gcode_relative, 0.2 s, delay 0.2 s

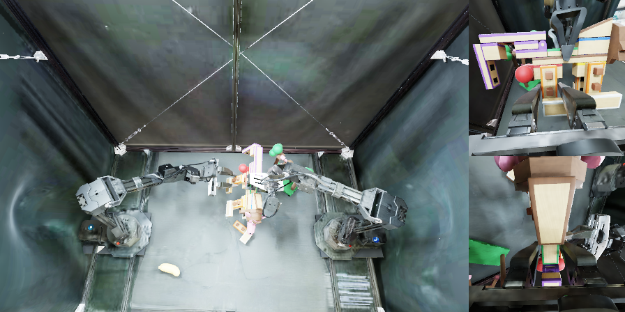R 136 -71 241, -1 50 -87, 0 87 50, 31. L 181 -7 214, -3 -97 -25, -99 6 -10, 30. Camera -223 8 1241, 45 -1 -89, 1 -100 2

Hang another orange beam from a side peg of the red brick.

T1 G91 G1 X0.0 Y0.0 Z0.0 A0.0 B0.0 C0.0 S0.0
T2 G91 G1 X-0.4 Y-0.4 Z-0.4 A0.0 B0.0 C0.0 S0.0
